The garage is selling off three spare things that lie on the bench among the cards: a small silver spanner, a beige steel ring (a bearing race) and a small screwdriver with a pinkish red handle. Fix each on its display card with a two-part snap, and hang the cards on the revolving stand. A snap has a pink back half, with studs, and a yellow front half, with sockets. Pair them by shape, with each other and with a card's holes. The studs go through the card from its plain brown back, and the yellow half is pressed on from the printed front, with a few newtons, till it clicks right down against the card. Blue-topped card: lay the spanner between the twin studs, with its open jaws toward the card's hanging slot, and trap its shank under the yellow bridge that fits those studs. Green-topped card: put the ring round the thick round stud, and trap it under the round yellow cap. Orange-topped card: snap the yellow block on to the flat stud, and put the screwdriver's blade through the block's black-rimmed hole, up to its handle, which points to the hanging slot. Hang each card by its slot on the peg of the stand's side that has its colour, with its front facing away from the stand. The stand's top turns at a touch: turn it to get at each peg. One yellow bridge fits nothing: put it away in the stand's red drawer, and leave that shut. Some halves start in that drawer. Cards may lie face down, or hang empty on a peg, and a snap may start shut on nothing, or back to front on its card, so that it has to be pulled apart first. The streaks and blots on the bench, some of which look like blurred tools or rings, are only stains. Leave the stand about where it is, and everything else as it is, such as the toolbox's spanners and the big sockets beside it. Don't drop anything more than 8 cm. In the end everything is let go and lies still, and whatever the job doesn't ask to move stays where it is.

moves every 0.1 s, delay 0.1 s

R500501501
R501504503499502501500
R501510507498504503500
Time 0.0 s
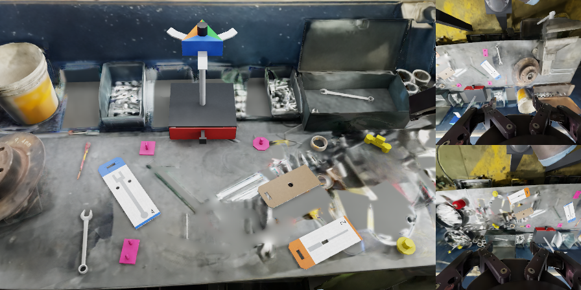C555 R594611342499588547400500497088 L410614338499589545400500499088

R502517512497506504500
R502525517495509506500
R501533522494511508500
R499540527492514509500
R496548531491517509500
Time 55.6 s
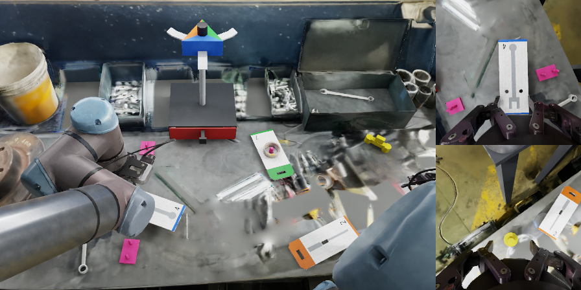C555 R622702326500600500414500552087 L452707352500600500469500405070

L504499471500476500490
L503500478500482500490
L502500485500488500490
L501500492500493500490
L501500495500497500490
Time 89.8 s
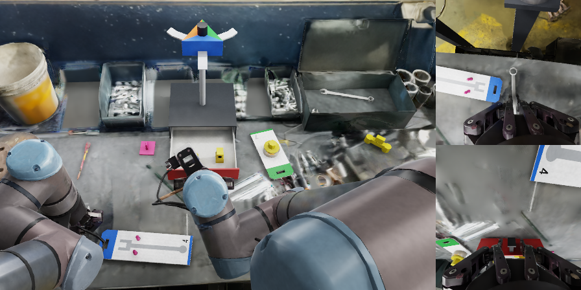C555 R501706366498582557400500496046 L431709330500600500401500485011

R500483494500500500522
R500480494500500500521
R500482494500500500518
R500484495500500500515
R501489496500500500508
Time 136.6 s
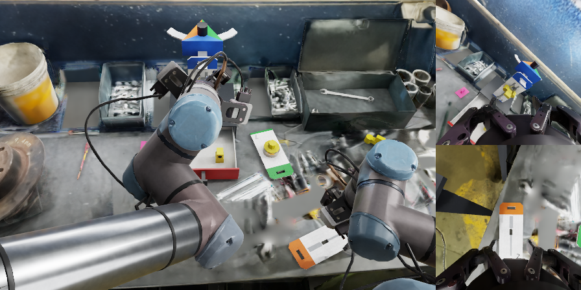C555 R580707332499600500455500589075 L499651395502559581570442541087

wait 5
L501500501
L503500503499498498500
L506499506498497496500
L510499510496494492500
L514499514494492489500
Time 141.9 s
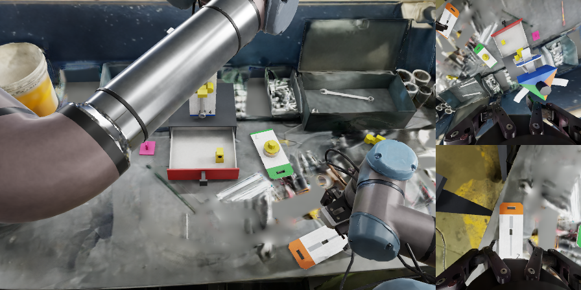C555 R580707332499600500455500589075 L517637430512594531407500536057

L493507496500500500460
L492508496500500500461
L492509495500500500463
L491509495500500499476
L491509495500500499488
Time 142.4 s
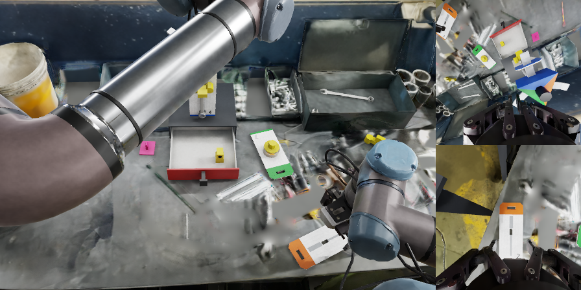C555 R580707332499600500455500589075 L515640428512594531407500536007

L490507492
L488505489
L488502485
L488500482
L488499480
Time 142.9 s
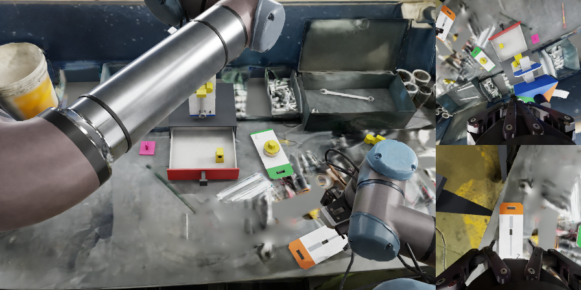C555 R580707332499600500455500589075 L512642426512594531407500536000

L487498480
L486498481
L485498481
L483498484
L481498485
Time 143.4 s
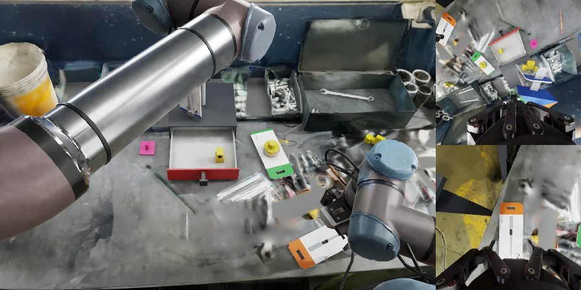C555 R580707332499600500455500589075 L508642420513594531407500536000

L479498488
L478498490
L477498493
L476498495
L476498498
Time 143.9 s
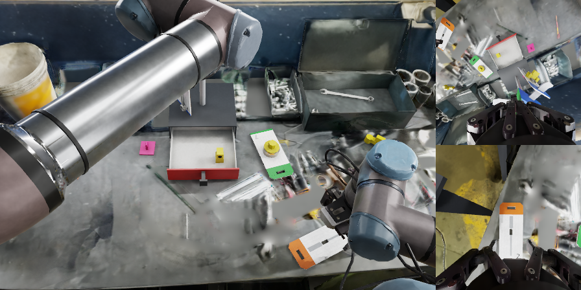C555 R580707332499600500455500589075 L502642416512594531407500536000

L476498501
L476498504
L476498506
L477498508
L478498510
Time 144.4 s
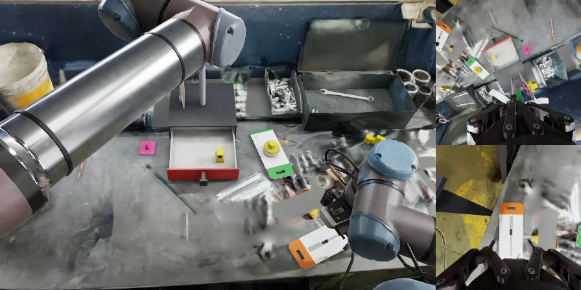C555 R580707332499600500455500589075 L495642416512594531407500536000

L480498513
L481498515
L484499518
L485500519
L487500521
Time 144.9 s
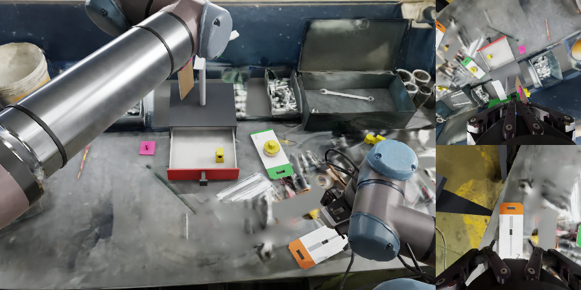C555 R580707332499600500455500589075 L489642420513594531407500536000

L489500522
L492500521
L494500521
L496500517
L497499514
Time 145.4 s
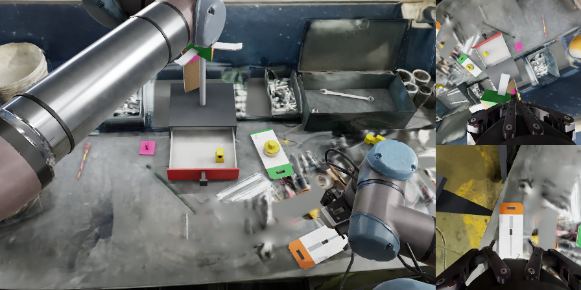C555 R580707332499600500455500589075 L486642426513594531407500536000

L498499512
L499499510
L500500508
L500500507
L500500505
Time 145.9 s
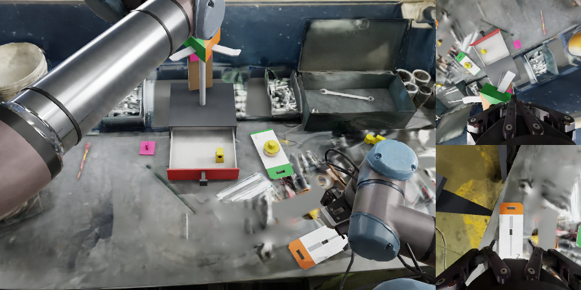C555 R580707332499600500455500589075 L485642430513594531407500536000

L500500503
L500498501
L499496500
L497491498
L496487497
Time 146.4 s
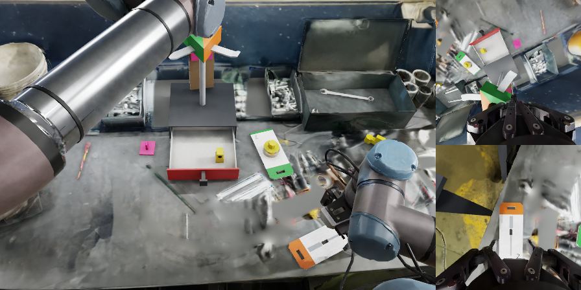C555 R580707332499600500455500589075 L485642430513594531407500536000

L495482496500500500514
L494478496501500500513
L495476496501500500540
L495475496501500500540
L496478497500500500540
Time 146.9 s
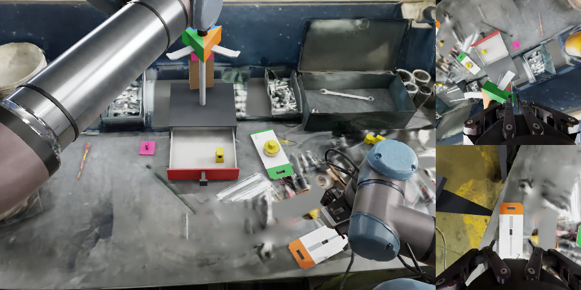C555 R580707332499600500455500589075 L484637429513594531407500536013

L496480497500500500540
L497486498500500500533
L498490499500500500519
L499493499500500500508
L500495499500500500506
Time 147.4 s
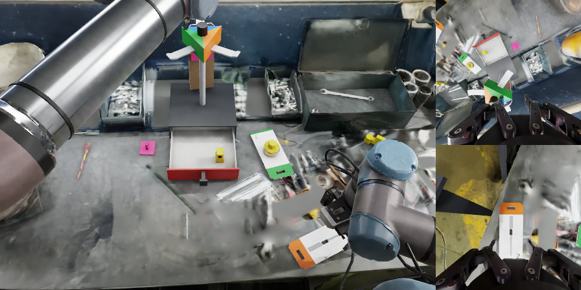C555 R580707332499600500455500589075 L483633429512594531407500536057

L500496499
L500497499
L500498500
L500498500
hold
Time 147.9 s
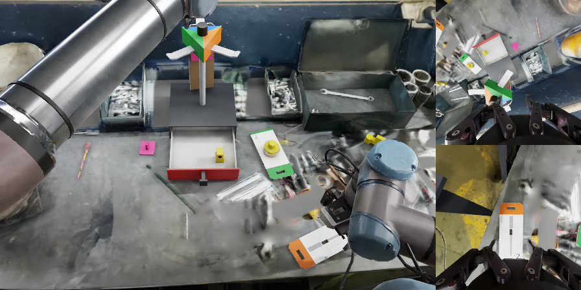C555 R580707332499600500455500589075 L483632429512594531407500536060

hold
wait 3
L498507494499498500500
L491523478495495500500
L482544457490490501500
L474563437486486502500
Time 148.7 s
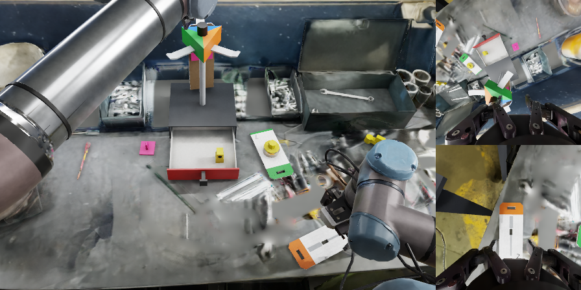C555 R580707332499600500455500589075 L482633427512595530406501535060

L469570427484484503500
L471563433486486503500
L479545451490490502500
L487528469494494501500
L493515483497497501500
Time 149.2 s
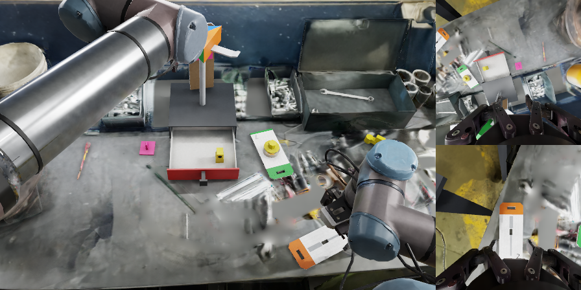C555 R580707332499600500455500589075 L475651409507598518402503522060

L497508492
L499504496
L499503498
hold
hold
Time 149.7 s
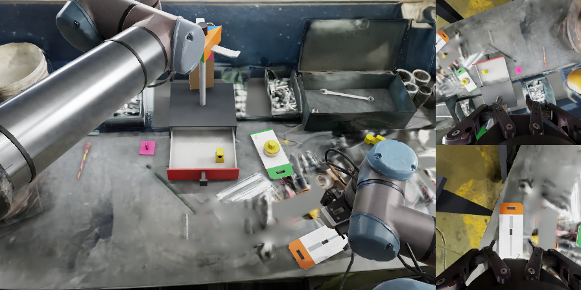C555 R580707332499600500455500589075 L474653406506598516402502520060

hold
hold
L494533501497496500500
L477606495490489502500
L477605495490489502500
L459661479484484504500
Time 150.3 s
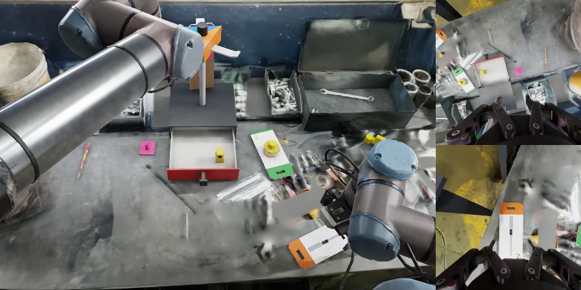C555 R580707332499600500455500589075 L472662405505599514401502517060

L466628480488487504500
L473596482491490503500
L472589478491491503500
L480561483494494502500
L485544487495496501500
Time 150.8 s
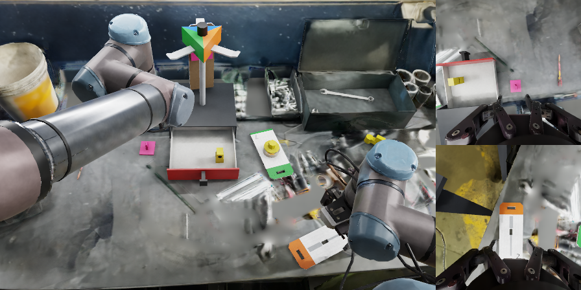C555 R580707332499600500455500589075 L463697400501600503400501504060

L491526492497497501500
L495514496
L497507498
L498504499
L499503500
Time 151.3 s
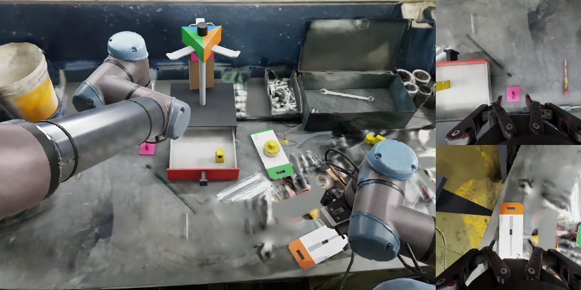C555 R580707332499600500455500589075 L460705398500600500400500501060

L499501500
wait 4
L501500500
L501502500
L501506500
L501510500
L501515500
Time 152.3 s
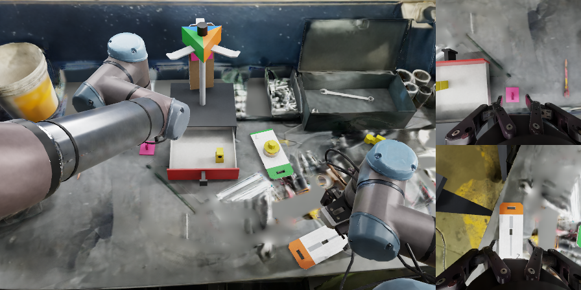C555 R580707332499600500455500589075 L460706398500600500400500501060

L501517500
L501519500
L501519500
L501518499
L501516499
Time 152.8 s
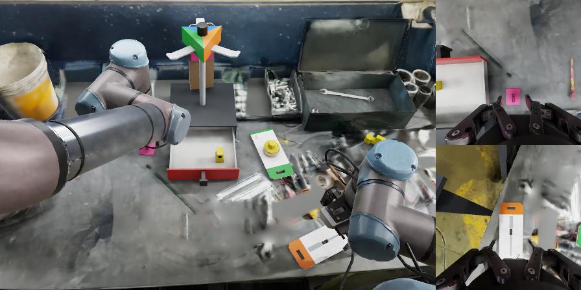C555 R580707332499600500455500589075 L460710398500600500400500501060

L501513499
L501510499
L501507499
L501505499
L501503499
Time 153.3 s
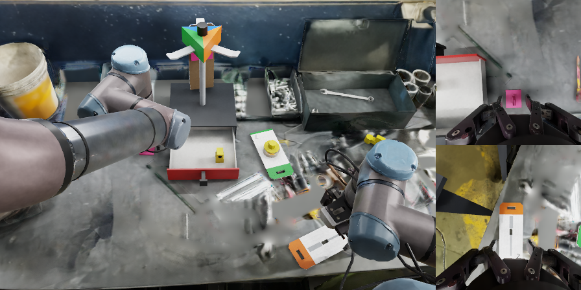C555 R580707332499600500455500589075 L460714398500600500400500501060

L500502500
L500502500500500500460
L500501500500500500460
L500500500500500500460
L500500500
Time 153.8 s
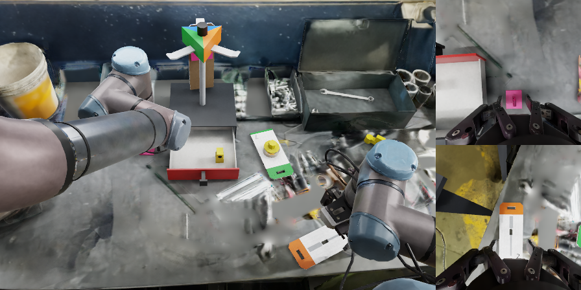C555 R580707332499600500455500589075 L460715398500600500400500501052

L500500500500500500460
L500500500500500500460
L500497500500500500460
L500493500500500500460
L500488500
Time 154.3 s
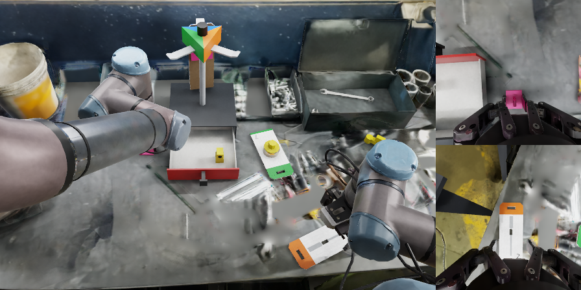C555 R580707332499600500455500589075 L460715398500600500400500501040

L500482500
L501477501
L501475501
L501474501
L500474501
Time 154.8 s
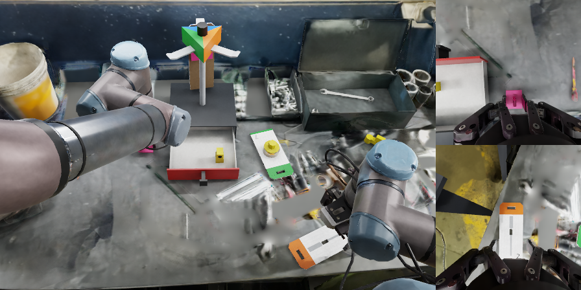C555 R580707332499600500455500589075 L460710397499600499400499501040

L500474501
L500473501
L500473501
L500473501
L500473501
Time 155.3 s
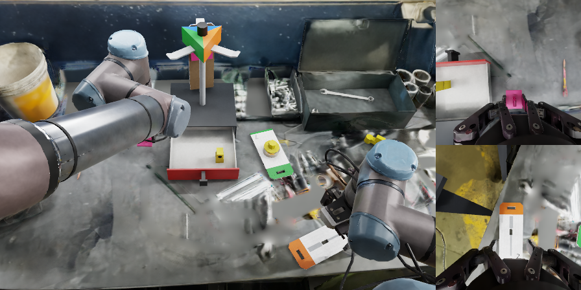C555 R580707332499600500455500589075 L460703397499600499400499501040

L500473501
L500476501
L500479501
L500485501
L500490500
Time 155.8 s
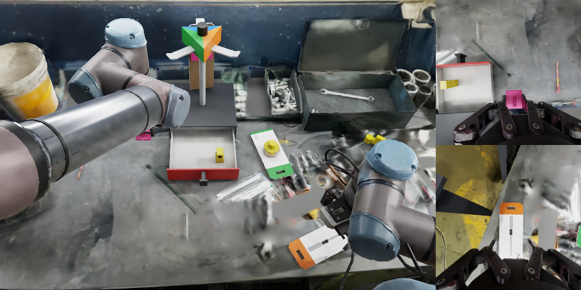C555 R580707332499600500455500589075 L460697397499600499400499501040

L500493500
L500495500
L500496501
L500497501
L500497501
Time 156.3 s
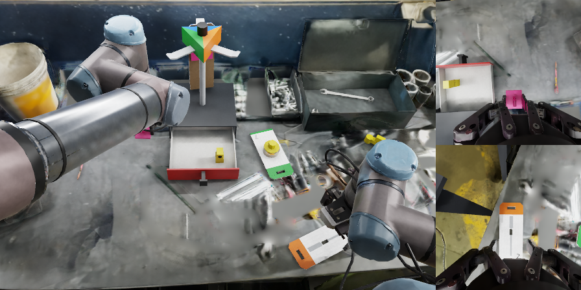C555 R580707332499600500455500589075 L460695397499600499400499501040

L500498501
hold
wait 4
L505501496500503500490
L520502485500511500490
L542504468500522500490
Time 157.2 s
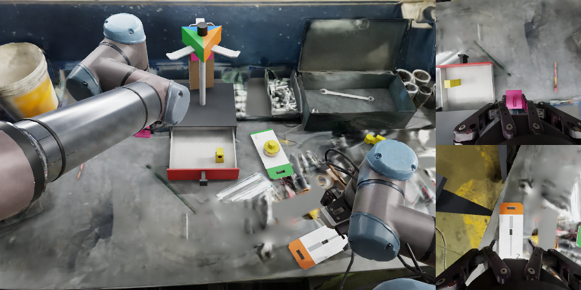C555 R580707332499600500455500589075 L461694398500600500400500501040

L565506447500536500490
L583508426500549500490
L594509406500560500490
L574508422500549500490
L573509412500554500490
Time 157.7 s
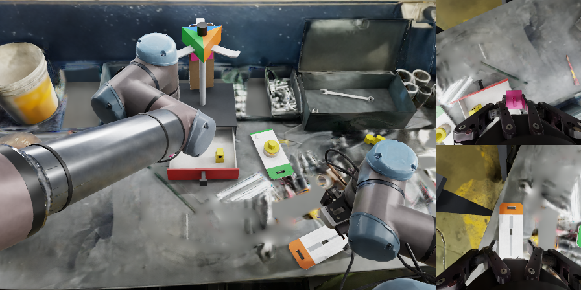C555 R580707332499600500455500589075 L481696382500600500408500539040

L568510405500556500490
L565511397500560500490
L558512396500559500490
L546511406500553500490
L533509427500541500490
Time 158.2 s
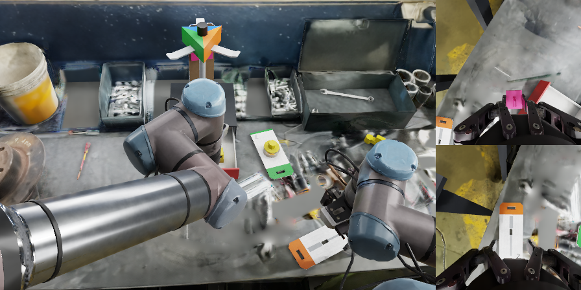C555 R580707332499600500455500589075 L502699354500600500445500583040

L520506451500527500490
L511504471500516500490
L505503485500509500490
L502502493500504500490
L501501497
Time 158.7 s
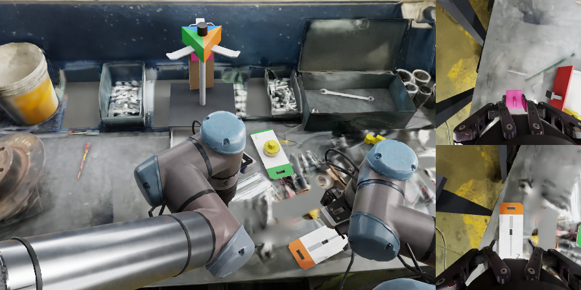C555 R580707332499600500455500589075 L509700340500600500471500596040

L500501498
hold
hold
hold
hold
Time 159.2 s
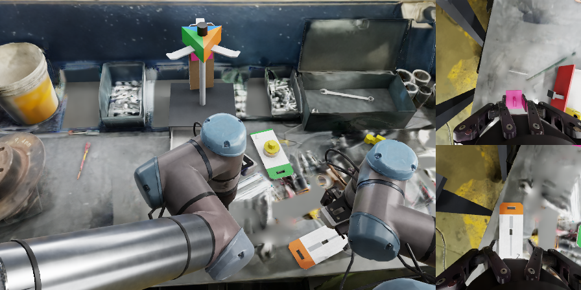C555 R580707332499600500455500589075 L509701339500600500472500596040

hold
L500502501
L500504501
L500509501
L500514500
L500518500
L500520500
L500521500
L499522500
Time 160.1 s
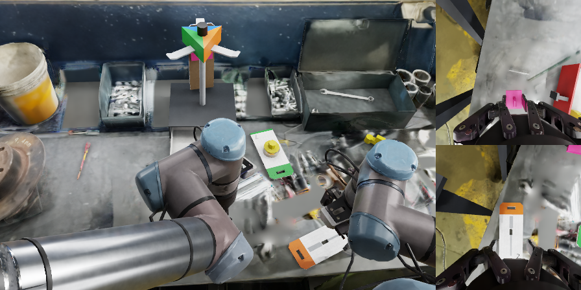C555 R580707332499600500455500589075 L509704339500600500472500596040

L499522500
L499522500
L499521500
L500520500
L500516500
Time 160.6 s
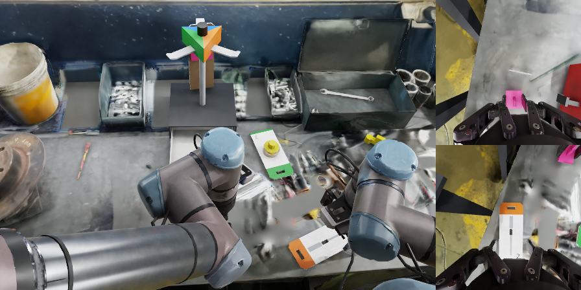C555 R580707332499600500455500589075 L509710339500600500472500596040

L500513500
L499509500
L499506500
L499503500500500500520
L499502500500500500520
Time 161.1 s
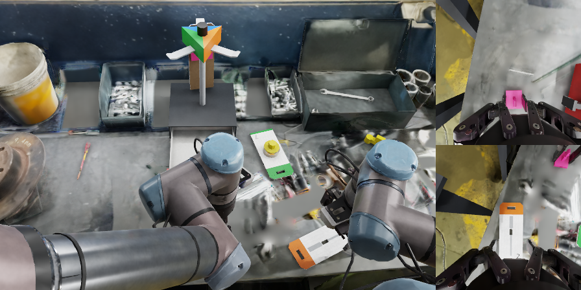C555 R580707332499600500455500589075 L509714339500600500472500596040

L500501500500500500520
L500501500500500500520
L500499500500500500515
L500497500
L500491500
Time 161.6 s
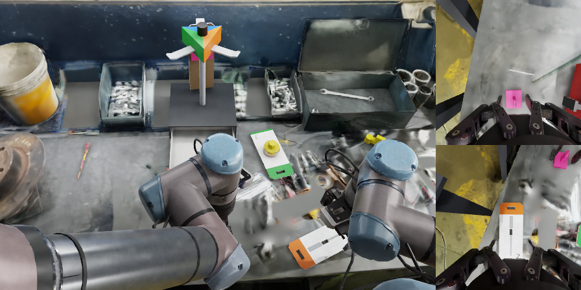C555 R580707332499600500455500589075 L509714339500600500472500596060

L500486500
L500481500
L501478501
L501477501
L501476501
L501475501
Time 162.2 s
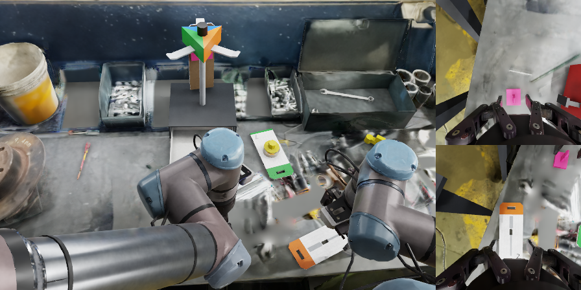C555 R580707332499600500455500589075 L509709339500600500472500596060

L500475501
L500475500
L500475500
L500475500
L501475500
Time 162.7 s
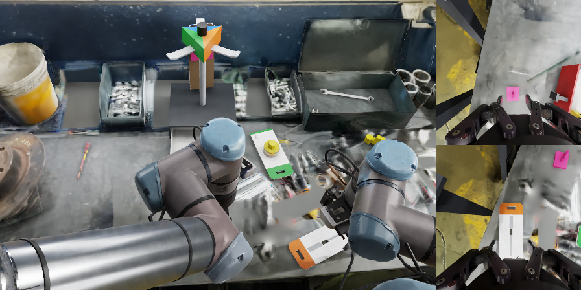C555 R580707332499600500455500589075 L509703339500600500472500596060

L501478501
L501481501
L501486501
L501490500
L500493500
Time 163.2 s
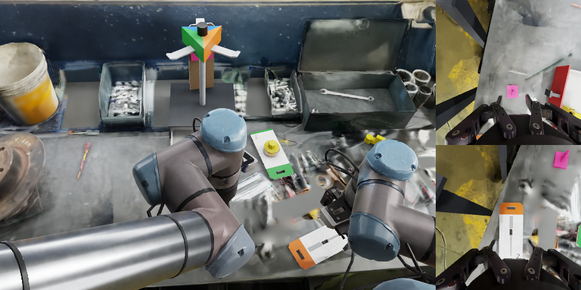C555 R580707332499600500455500589075 L509697339500600500472500596060

L500495500
L500497500
L501497500
L501498501
hold
